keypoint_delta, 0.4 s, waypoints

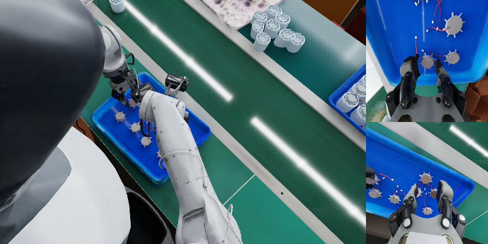R -26 906 382, 10 94 33, 95 1 -32, 49. L -175 923 451, 23 94 -26, -73 -1 -68, 37. Camera 967, 0 93 37, 100 0 0

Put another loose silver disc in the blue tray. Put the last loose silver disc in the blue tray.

R513479467489497507490509487 L503510501529500526475499475
